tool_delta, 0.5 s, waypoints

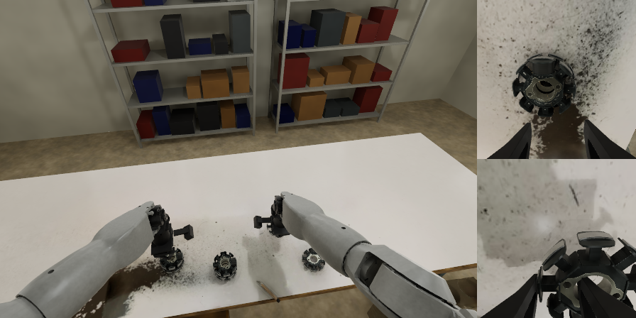R 139 867 549, -1 99 12, -1 -12 99, 35. L -277 789 427, 0 100 1, 24 1 -97, 45. Base. Camera 912, -2 65 76, 100 3 0

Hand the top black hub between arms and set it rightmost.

R496497524500499500484 L504506538499500500501 B500500500
